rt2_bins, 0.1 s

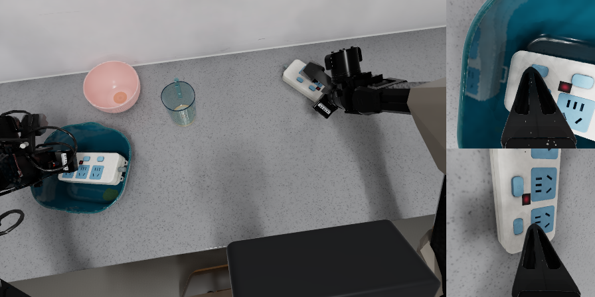R 488 -282 57, 55 -14 -83, 55 -69 48, 0. L 384 403 83, 46 -4 -89, -7 -100 1, 0. Camera 126 53 745, 33 -4 -94, -13 -99 0

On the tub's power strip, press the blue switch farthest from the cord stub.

0 123 129 142 129 125 128 150 123 128 141 129 126 128 150
